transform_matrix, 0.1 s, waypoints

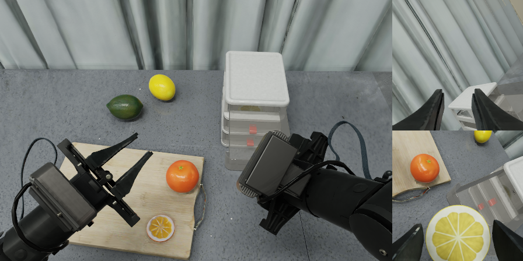R 268 -96 228, 65 36 -67, 75 -47 47, 57. L 264 93 278, 69 -69 21, -51 -67 -54, 23. Camera 2 4 653, 62 2 -78, 3 -100 0
right matrix: 0.148 0.745 0.650 0.268 0.803 -0.475 0.361 -0.096 0.577 0.468 -0.669 0.228; gripper: 0.057
left matrix: -0.515 -0.509 0.690 0.264 -0.269 -0.669 -0.693 0.093 0.814 -0.542 0.207 0.278; gripper: 0.023

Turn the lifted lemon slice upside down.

right matrix: -0.316 0.790 0.526 0.231 0.842 -0.022 0.538 -0.080 0.437 0.613 -0.659 0.234; gripper: 0.053
left matrix: -0.574 -0.712 0.405 0.222 -0.171 -0.380 -0.909 0.008 0.801 -0.591 0.096 0.230; gripper: 0.024
